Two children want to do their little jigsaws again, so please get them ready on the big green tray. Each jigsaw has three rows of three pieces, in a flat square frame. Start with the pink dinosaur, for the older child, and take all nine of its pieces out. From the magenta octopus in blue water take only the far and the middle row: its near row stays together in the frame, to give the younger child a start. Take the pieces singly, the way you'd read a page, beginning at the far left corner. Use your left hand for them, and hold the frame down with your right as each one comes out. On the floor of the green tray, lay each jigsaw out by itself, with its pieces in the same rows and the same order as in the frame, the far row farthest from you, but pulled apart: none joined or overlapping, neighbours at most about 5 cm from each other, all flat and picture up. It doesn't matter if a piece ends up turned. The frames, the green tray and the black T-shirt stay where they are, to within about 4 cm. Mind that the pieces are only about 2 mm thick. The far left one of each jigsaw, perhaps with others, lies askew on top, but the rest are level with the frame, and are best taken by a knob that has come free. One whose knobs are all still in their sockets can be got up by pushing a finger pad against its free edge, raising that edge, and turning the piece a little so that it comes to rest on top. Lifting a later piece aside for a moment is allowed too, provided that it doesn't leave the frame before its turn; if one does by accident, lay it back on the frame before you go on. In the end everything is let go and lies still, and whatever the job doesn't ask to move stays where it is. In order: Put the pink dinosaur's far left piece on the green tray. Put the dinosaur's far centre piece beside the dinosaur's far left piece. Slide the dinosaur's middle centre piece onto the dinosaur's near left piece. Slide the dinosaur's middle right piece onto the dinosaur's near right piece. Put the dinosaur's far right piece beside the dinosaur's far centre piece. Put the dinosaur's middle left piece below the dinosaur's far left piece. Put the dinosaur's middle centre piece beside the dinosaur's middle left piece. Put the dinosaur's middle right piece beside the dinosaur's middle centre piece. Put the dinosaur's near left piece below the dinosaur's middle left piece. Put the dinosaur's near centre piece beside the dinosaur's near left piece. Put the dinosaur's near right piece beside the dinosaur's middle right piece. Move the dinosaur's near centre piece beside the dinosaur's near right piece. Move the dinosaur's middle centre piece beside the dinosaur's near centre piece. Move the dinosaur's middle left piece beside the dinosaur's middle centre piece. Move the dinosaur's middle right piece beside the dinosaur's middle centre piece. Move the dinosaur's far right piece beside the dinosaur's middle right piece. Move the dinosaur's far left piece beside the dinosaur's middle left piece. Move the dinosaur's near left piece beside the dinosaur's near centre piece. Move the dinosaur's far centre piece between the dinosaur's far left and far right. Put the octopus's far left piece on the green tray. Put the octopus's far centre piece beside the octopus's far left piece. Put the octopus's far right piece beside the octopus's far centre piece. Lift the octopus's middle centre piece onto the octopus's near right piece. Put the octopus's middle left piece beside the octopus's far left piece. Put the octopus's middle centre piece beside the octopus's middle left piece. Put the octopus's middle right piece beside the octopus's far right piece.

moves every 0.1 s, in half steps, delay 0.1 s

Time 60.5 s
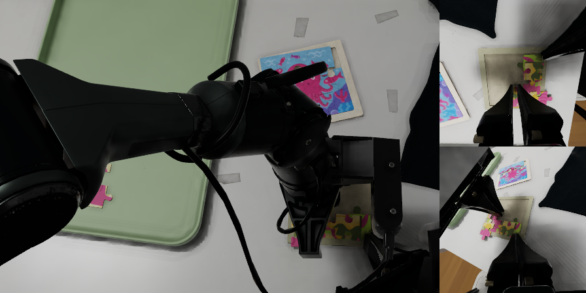C567 R516669286458559570590536524000 L503670300518598500493501400006

R504506498 L508476508504500496500
R504506498 L506482506
R502506498 L504490504
R502506498 L502496500
R504506498
